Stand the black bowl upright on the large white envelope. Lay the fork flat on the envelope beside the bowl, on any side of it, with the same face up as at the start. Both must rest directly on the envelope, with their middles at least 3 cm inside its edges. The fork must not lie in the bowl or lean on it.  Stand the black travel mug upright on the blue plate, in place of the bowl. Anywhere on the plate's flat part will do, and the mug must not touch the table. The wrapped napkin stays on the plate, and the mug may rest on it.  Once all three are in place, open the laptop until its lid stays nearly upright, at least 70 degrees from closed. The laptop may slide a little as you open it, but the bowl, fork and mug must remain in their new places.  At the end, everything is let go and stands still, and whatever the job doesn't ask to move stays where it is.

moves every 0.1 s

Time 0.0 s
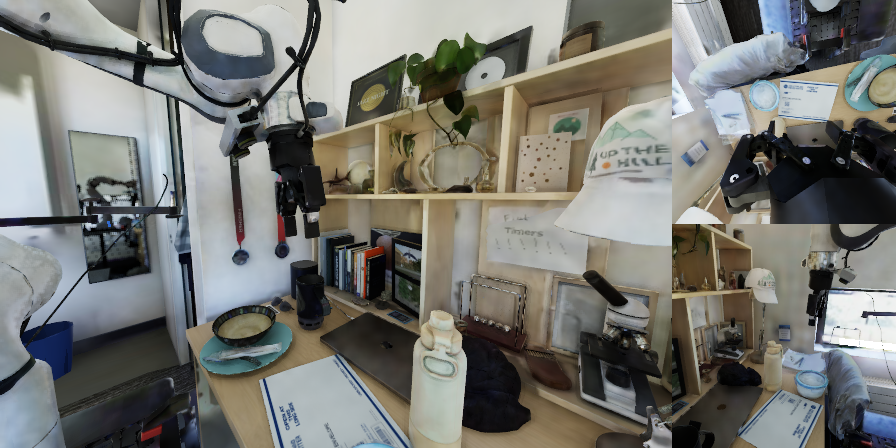C507 R489519345510599492449512585089e374452298

R496508506500502500460
R491516512500504500460
R486527520500507500460
R482534526500509500460
R480538529501510500468
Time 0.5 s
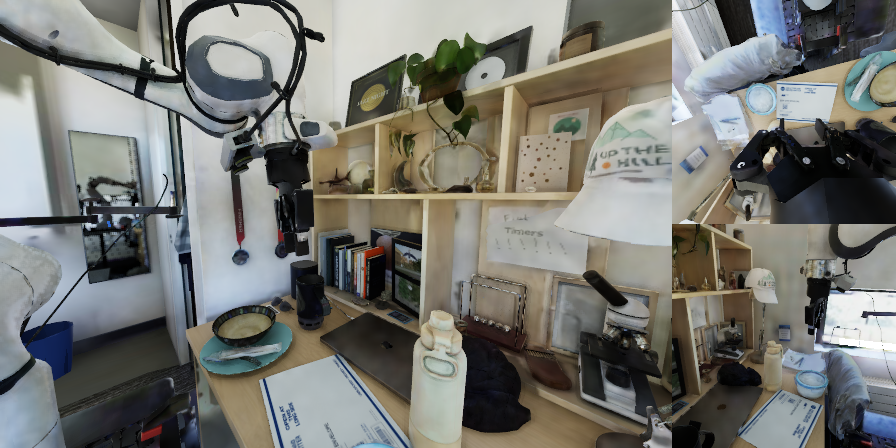C507 R485526350509599490454513588053e374452299

R484529523501508500477
R484529523502508500487
R483529524502509500500
R481533527502510500500
R484528523502508500500
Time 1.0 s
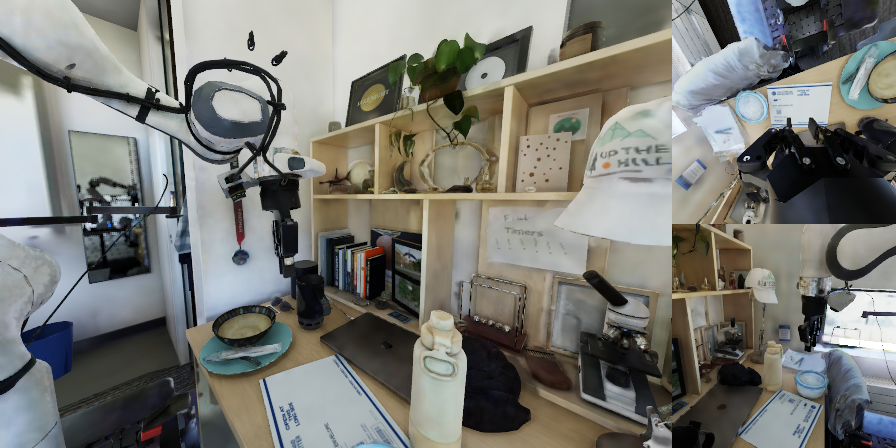C507 R479538358508599489462513592036e374451301

R483529523502509501500
R483531524502510501500
R481534527502511501500
R484528523501508500500
R483530524501508500500
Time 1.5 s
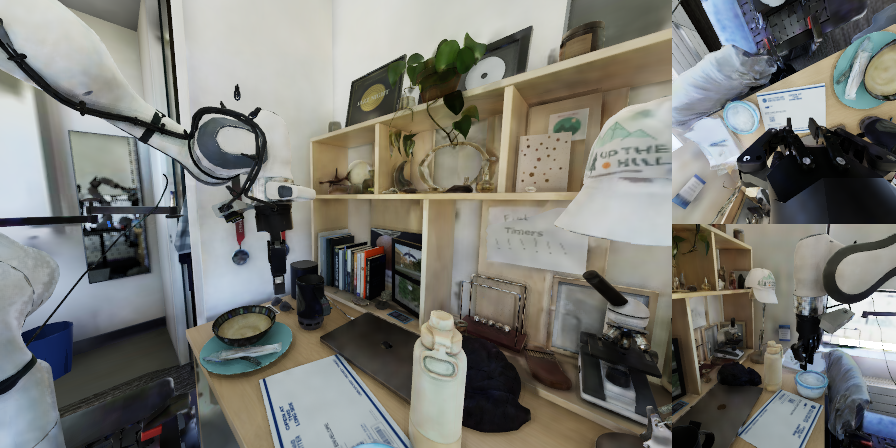C507 R473549366506599488471513595036e377450304

R483531525501509500500
R481534527502511501500
R484528522501509501500
R484530523501509501500
R483531525501509501500
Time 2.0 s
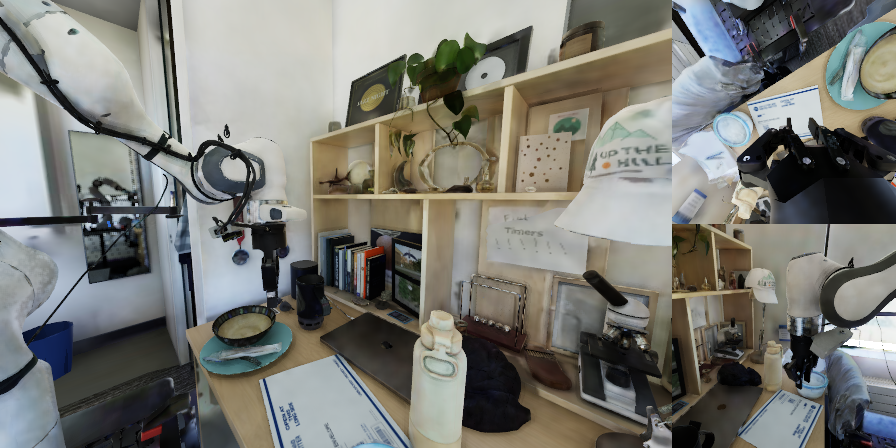C507 R468560374505599487480513597036e381449308

R480535528502510501500
R483529523502509501500
R483530523501509501500
R483531524501510501500
R481534527501511501500
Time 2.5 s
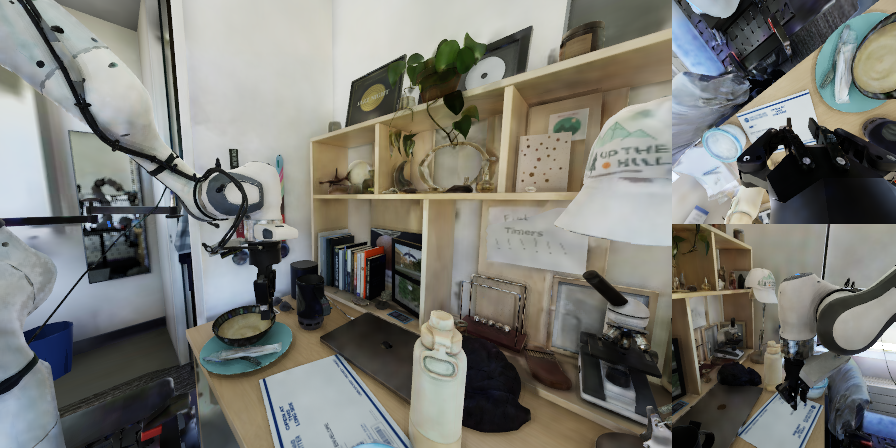C507 R462571382503599487490513599036e386448314

R483529523501509501500
R482530524501509501500
R482531525501510502500
R480535528501511502500
R483529523501509502500
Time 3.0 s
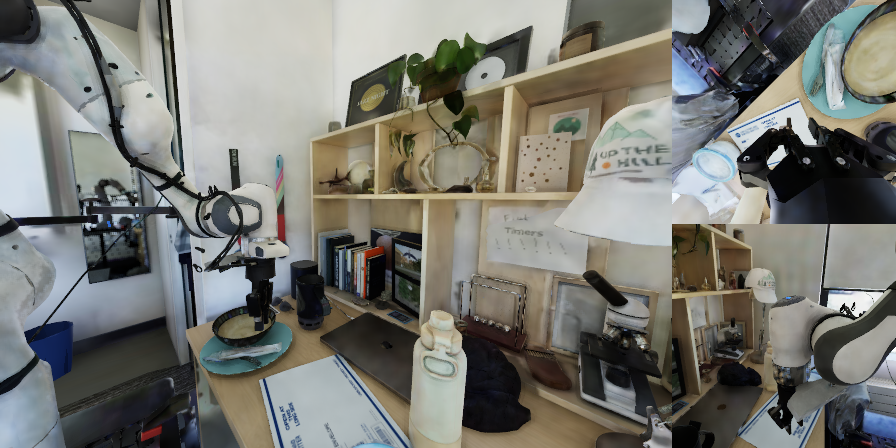C507 R455582390501599487500513599036e394448321

R485531523501508502500
R486533524501508501500
R487535526501508501500
R490530523500507501500
R495530519500505500500
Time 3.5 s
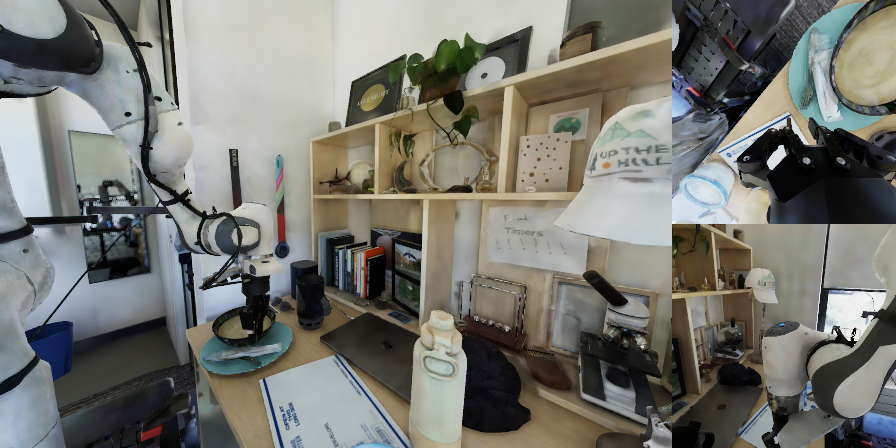C507 R449594396499599488509512599036e403450329

R500527515500503500500
R502525512
R502522510
R503518509
R503514508500502499500
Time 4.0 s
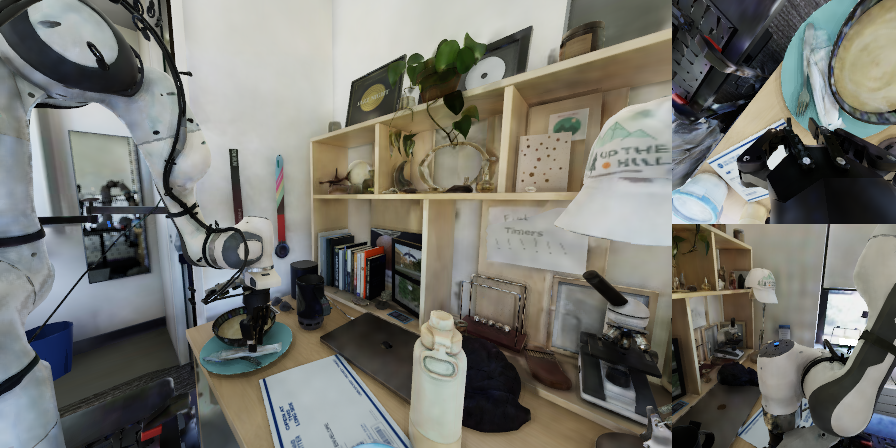C507 R448603399498599488510512599036e411452335

R504512507
R504510506
R505510506
R504510506
R504508505
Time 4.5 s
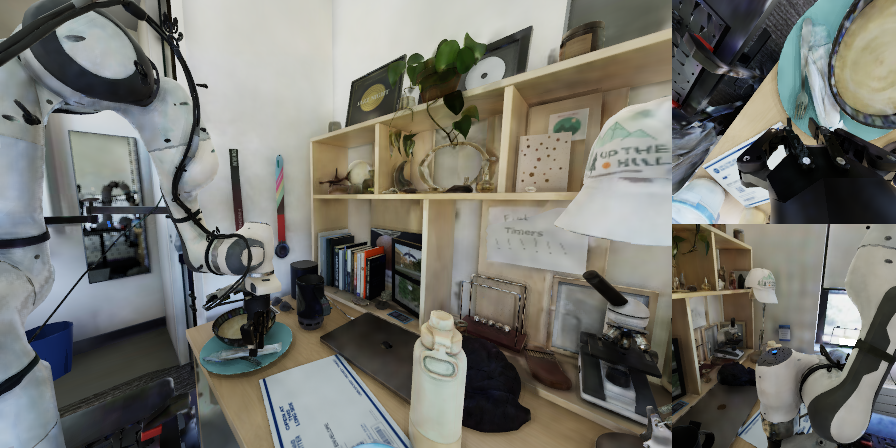C507 R448606400498599488511512599036e414454338

R504505505
R504502504
R505500504
R505500503
R504500503
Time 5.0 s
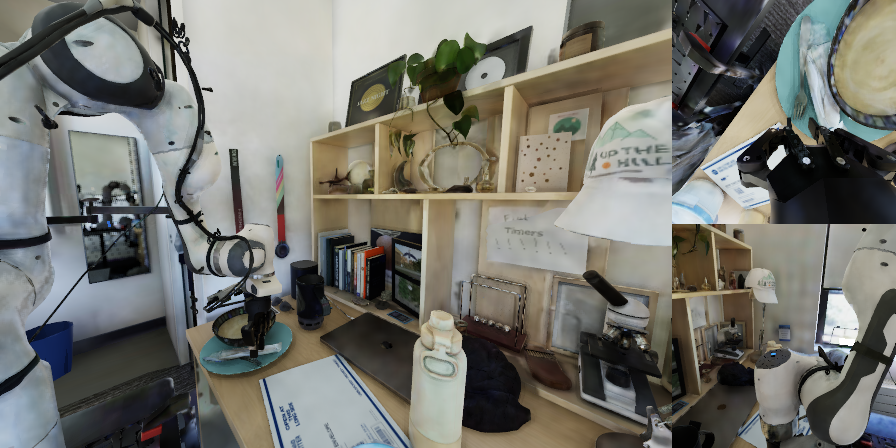C507 R448607401498599488511512599036e415454339

R503500503
R502500502
hold
hold
hold
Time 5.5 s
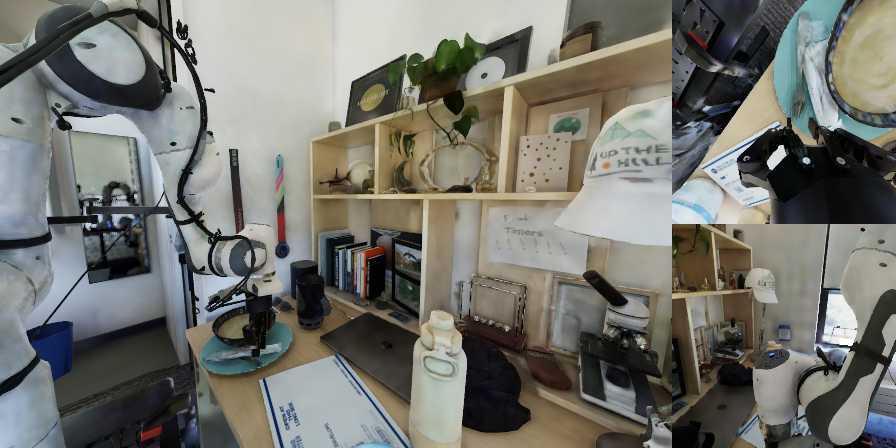C507 R449607401499599488512512599036e416455339

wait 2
R496507500499501500500
R493512500499503500500
R492513500
R493515500
R495514499
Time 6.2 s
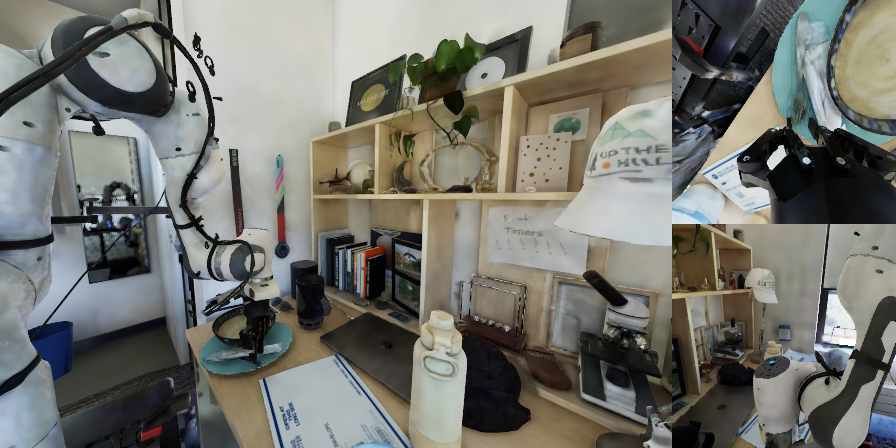C507 R447611401498599487514513598036e417456341

R497513499
R498511499
R496508500
R494506501
R492504501
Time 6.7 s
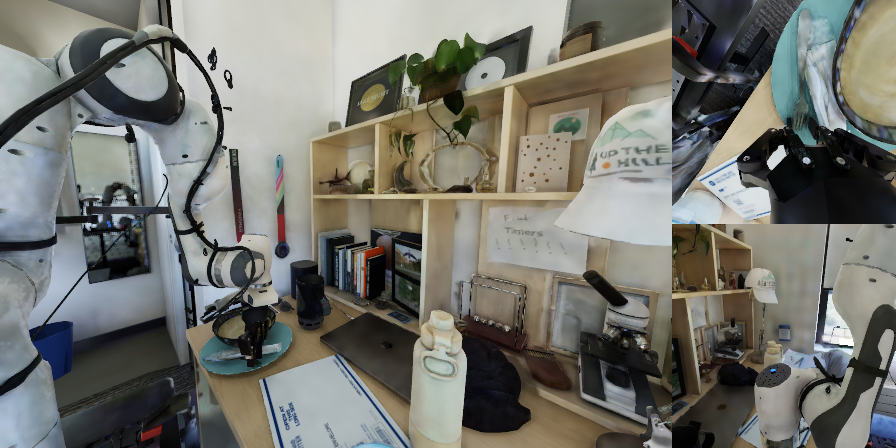C507 R445614401498599487514513598036e419457343

R493502501
R495501500
R497500499
R499500498
R499500498
R499500498
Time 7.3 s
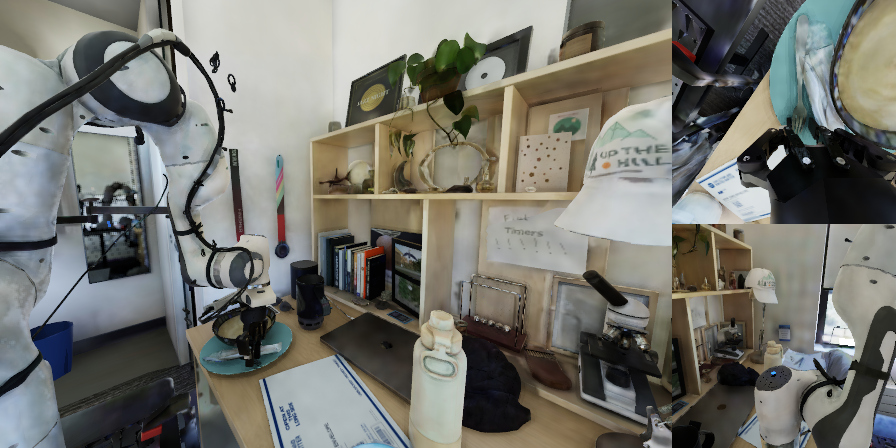C507 R444615402498599487515513598036e419458344

R499500498
R499500498
hold
hold
hold
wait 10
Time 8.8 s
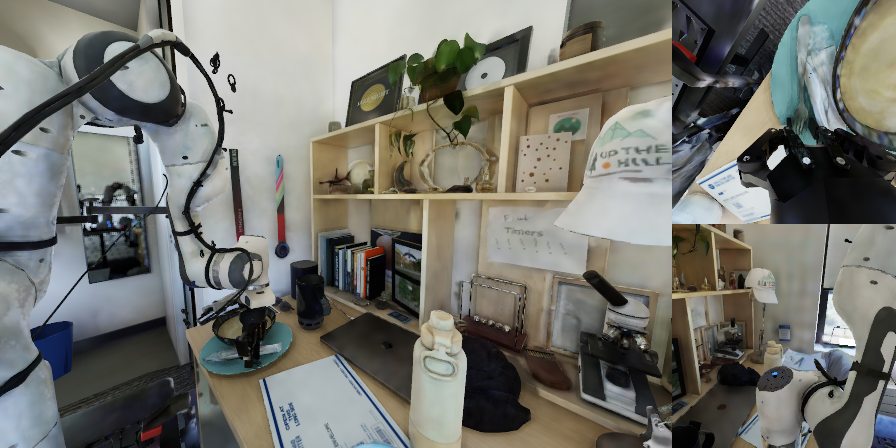C507 R444615401498599487514513598036e419458344

R500498500500500500464
R500498500500500500464
R500498499500500500468
R500499499500500500477
R499499499500500500479
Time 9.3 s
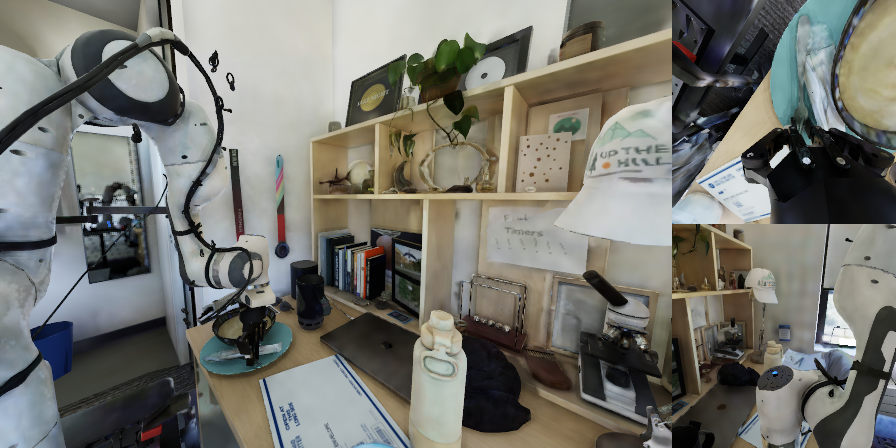C507 R444615401498599488515512598021e419457343

R499499499500500500479
R499491498500500500479
R499483498
R499467496
R497454494
R497461493
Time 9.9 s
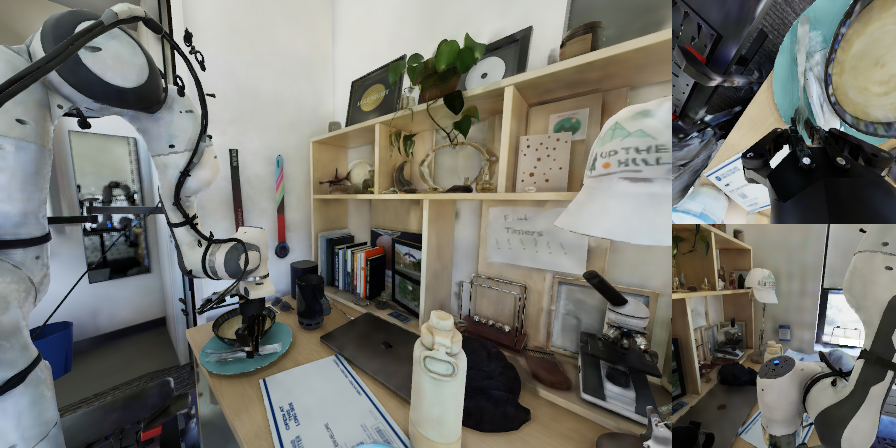C507 R444607401499599488516512598021e414454340

R497472494
R496487494
R496496495500499503490
R496500497499499504490
R497501499500499504490
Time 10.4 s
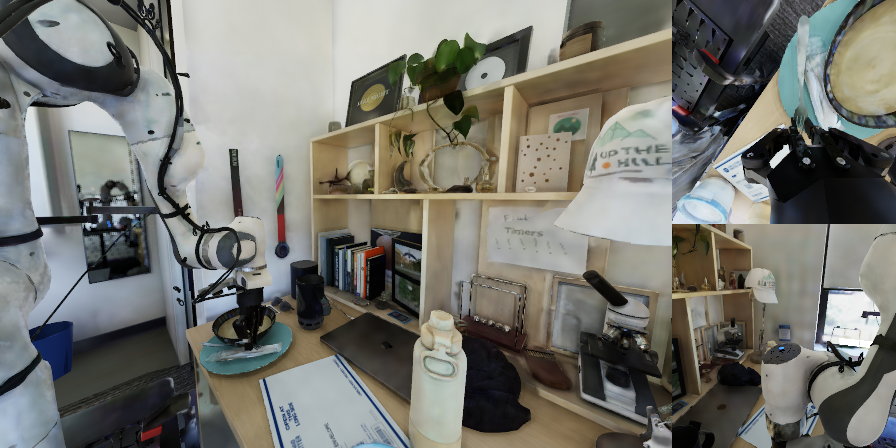C507 R444602400500599488516512598021e408452335

R498500500500499503490
R499500502
R499500502
R500500502
R500500502
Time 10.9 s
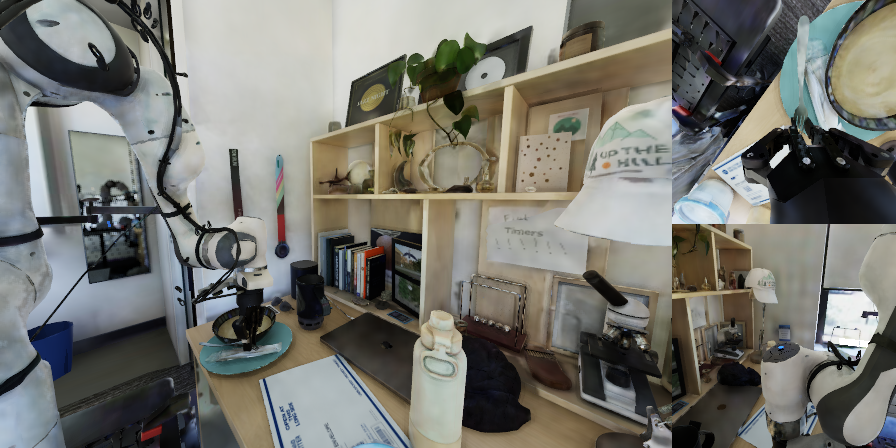C507 R443602399498599488515512598021e408452335

R501500502
R501500502
R501500502
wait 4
R510493496500499500490
R520486492
